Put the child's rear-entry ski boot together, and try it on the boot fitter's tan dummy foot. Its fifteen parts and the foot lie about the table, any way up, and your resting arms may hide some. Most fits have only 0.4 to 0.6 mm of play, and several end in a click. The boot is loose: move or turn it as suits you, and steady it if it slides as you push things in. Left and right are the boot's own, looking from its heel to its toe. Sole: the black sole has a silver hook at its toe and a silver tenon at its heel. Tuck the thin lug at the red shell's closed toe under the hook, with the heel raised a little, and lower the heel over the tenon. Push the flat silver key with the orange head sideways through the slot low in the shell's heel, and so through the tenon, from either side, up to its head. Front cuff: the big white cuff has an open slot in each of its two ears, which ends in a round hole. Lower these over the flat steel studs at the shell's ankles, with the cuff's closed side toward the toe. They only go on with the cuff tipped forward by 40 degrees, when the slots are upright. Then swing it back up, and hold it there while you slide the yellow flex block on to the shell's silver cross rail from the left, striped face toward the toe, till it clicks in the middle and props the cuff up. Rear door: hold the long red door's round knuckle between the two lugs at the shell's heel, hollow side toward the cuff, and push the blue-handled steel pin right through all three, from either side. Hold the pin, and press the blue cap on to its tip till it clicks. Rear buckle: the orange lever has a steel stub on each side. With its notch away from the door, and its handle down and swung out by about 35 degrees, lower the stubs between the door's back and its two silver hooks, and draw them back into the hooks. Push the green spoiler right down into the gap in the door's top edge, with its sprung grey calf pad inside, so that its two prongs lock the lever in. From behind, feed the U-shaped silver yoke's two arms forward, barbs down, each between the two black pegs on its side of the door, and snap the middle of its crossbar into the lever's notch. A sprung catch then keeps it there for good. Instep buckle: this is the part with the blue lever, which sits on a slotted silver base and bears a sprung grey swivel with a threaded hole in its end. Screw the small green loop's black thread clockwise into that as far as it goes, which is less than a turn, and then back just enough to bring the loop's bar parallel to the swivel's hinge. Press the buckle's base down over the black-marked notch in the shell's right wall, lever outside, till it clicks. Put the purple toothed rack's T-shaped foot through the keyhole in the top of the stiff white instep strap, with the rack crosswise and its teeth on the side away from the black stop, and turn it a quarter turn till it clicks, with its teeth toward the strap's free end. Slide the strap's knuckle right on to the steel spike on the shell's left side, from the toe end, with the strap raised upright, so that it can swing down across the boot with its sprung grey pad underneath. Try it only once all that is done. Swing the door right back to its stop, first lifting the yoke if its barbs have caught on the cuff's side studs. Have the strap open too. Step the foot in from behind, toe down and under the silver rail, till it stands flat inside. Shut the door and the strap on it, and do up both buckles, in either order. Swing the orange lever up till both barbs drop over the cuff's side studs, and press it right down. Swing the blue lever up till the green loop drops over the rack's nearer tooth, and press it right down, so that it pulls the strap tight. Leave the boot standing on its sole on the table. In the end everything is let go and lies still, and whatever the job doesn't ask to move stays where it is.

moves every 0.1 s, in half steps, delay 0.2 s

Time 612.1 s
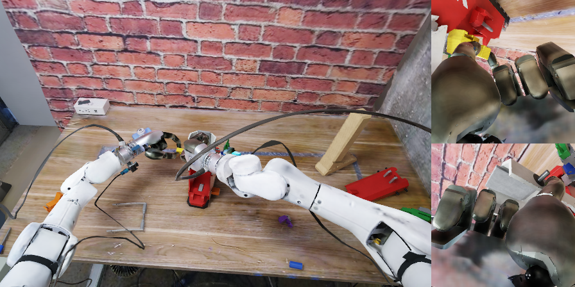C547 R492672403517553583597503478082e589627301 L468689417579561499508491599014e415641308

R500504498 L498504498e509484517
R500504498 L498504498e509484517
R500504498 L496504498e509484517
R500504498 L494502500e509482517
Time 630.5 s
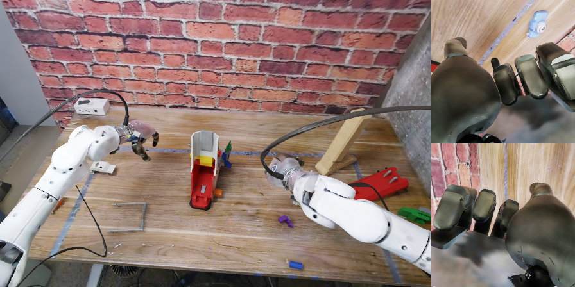C547 R559671372545582535555505417036e619614264 L442688414491599508516493599053e393639294

R545552491492518505500e497524484 L468502506504498526500
R543564485490518505500 L472502504502500524500
R511570479490512503500 L474502504504500522500
R484572479494508502500 L470506506504498524500
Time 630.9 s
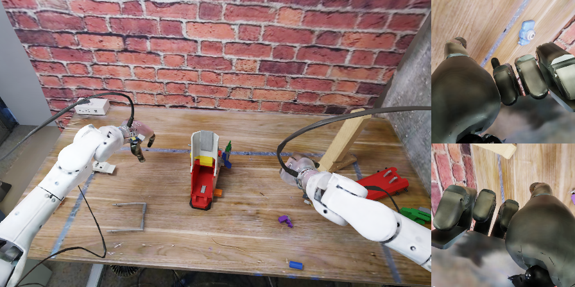C547 R567678371547584527546503411036e619617262 L437689414476597510516494598053e393639294

R464582475494504504500 L470512502504498526500
R472562478494502502500e482552495 L482506503503500516500
R474562478494502502500e480554495 L484506503503500516500
R470566480496504502500 L472508506504498522500
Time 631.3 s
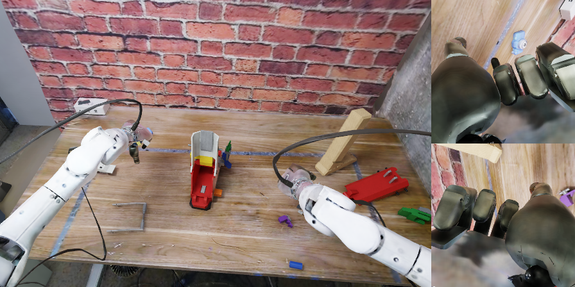C547 R564688368547585525543502410036e616623262 L433691414464593511517495598053e393638295

R462582473494504502500 L472514502502498524500
R468560476494502502500 L484510501501498516500
R470560476494502504500 L484510503503498516500
R470564480496504502500 L474510506503498520500e502494506
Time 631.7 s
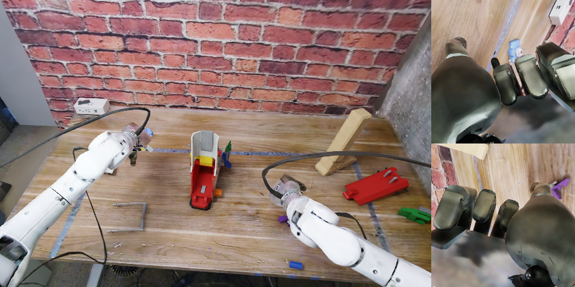C547 R558699366547585523541502409036e612634261 L428694414450585513517495598053e394638296

R462580473494504502500 L472516504502500524500e503496508
R470560476494502502500 L478510504503500518500
R485534483 L472514504504498522500
R497512492 L462520503504498532500
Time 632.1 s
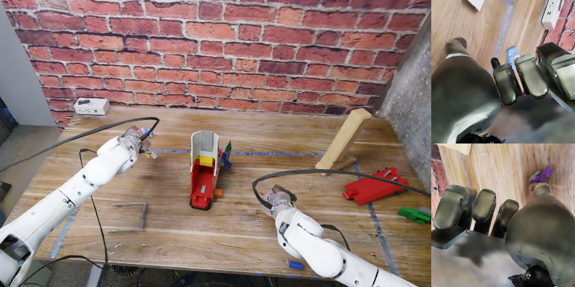C547 R553709363546586521539501408036e608639261 L424696414438577514518496598053e395639297

R500508496 L460530501503498538500
R500508496 L460530501503498538500
R500508494 L462530501505498538500
R498506494 L460530501505498538500
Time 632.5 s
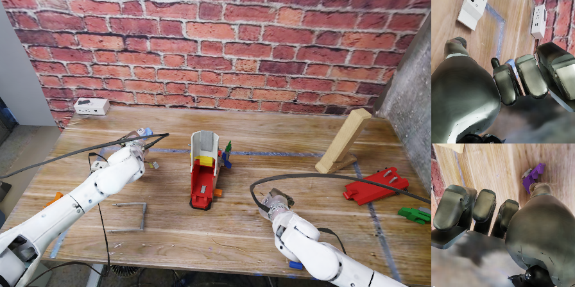C547 R553710363546586521539501408036e608640261 L416701415422560516518497598053e398640297

R498506494 L464530501502498534500
R498508496 L468526502502498528500
R498508496 L474518504504498524500
R498506494 L484508503501498514500
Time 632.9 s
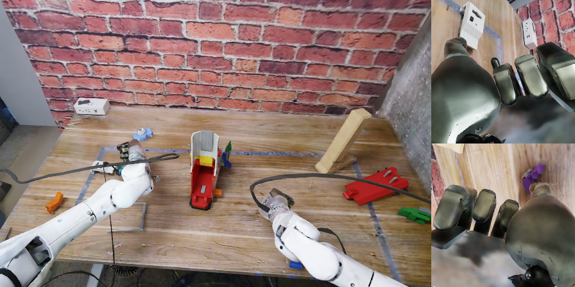C547 R553710363546586521539501408036e607640261 L409706415410539516517499598053e402643299

R500506494 L486506501501500510500
R500506496 L484502505503500512500
R500506496 L482508503503498512500
R500506496 L486508503501498512500
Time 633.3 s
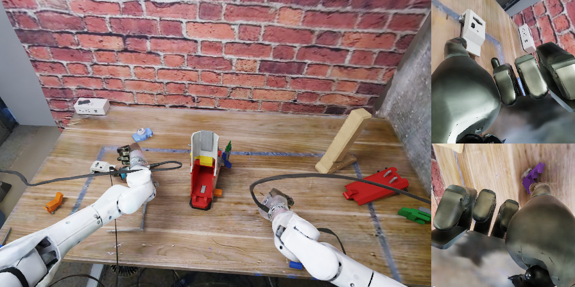C547 R553710363546586521539501408036e607640261 L406708415406530517517499599053e405644299

R500506496 L486504503503500512500
R500506494 L484504503503500512500
R500506496 L488504503503498508500
R500506496 L494502502
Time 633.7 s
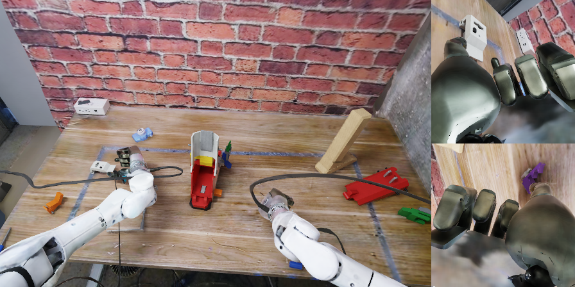C547 R553710363546586521539501408036e607640261 L403710415404522517517500599053e408645300

R500504496 L498496506
R500504496 L496494504
R500504496 L496494504
R500504496 L498494504
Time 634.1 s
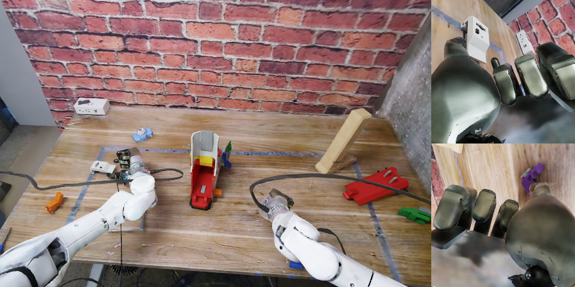C547 R553710363546586521539501408036e607641261 L403711415404521516516500599053e409646300

R500504498 L498494504
R500504498 L498494504
R500504498 L498494504
L498494504
L498496504
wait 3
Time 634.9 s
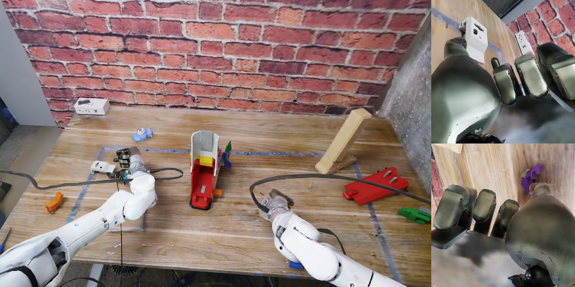C547 R553710363546586520539501408036e607641261 L403710415403521516516499599053e409646300

hold
L486502503
L472504504
R506512502 L462506505498500500500
R510524503498498500500 L462506503
R514526503 L470504500
